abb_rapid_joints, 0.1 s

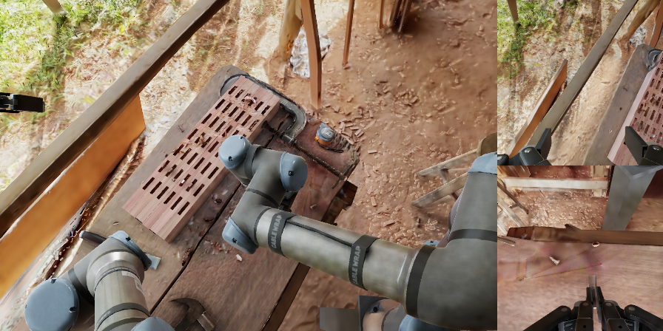R joints -24 -107 -110 -84 88 -181, 289 -107 62, -19 -48 -86, -92 39 -2, 8. L joints -44 -54 -111 -86 71 41, 371 467 413, 45 -1 -89, 2 -100 2, 88. Camera 41 0 1004, 37 1 -93, 7 -100 2
T_ROB_R: MoveAbsJ [-24.4,-107.0,-109.7,-84.0,88.1,-181.1], vmax, fine, tool0;
T_ROB_R: g_MoveTo 7.9;
T_ROB_L: MoveAbsJ [-43.7,-53.9,-110.8,-86.4,70.7,41.4], vmax, fine, tool0;
T_ROB_L: g_MoveTo 87.6;

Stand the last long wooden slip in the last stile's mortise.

T_ROB_R: MoveAbsJ [-23.9,-96.7,-117.2,-71.9,88.2,-179.0], vmax, fine, tool0;
T_ROB_R: g_MoveTo 0.0;
